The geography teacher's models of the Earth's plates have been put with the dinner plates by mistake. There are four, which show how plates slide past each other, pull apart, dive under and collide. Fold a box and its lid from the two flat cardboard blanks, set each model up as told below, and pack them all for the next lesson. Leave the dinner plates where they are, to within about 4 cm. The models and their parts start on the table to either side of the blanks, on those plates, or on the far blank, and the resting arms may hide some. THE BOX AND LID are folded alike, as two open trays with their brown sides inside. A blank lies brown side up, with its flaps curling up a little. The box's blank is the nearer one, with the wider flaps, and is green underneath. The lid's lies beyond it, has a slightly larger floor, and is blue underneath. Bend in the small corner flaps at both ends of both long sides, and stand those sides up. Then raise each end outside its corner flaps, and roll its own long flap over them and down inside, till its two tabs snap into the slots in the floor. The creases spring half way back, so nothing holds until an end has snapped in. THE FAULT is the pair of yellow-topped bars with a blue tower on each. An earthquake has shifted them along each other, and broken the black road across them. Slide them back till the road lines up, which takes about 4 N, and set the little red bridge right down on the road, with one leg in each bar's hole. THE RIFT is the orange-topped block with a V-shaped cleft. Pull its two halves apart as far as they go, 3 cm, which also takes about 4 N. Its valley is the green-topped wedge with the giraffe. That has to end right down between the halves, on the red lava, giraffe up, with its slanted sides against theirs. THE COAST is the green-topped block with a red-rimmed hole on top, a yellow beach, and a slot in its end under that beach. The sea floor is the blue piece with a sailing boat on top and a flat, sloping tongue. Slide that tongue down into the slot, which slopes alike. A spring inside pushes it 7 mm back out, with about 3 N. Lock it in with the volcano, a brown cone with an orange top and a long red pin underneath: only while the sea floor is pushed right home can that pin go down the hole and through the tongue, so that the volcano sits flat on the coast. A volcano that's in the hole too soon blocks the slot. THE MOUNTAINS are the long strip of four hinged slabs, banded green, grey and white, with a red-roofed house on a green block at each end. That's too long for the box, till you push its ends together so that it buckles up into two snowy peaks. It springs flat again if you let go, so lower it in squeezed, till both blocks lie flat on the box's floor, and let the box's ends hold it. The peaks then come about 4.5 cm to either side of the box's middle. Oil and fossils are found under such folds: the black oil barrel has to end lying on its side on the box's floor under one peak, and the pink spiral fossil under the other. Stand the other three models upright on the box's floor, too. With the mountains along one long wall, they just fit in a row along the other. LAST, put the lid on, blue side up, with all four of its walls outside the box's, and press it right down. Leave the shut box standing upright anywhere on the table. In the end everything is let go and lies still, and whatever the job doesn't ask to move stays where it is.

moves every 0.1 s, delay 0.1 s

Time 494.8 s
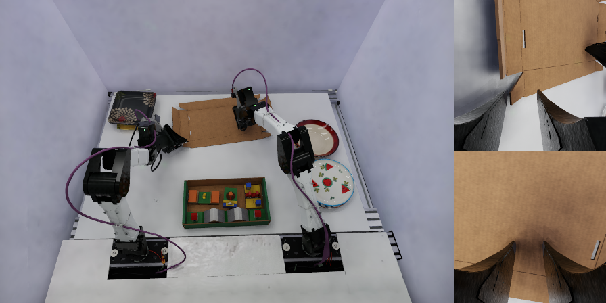C559 R524736430479582554595504531030 L457730408547552571569428507035

R499506499 L506508498
R499506499 L504507498
R498506499 L501506498
R498506499 L500505498
R498506499 L500505498
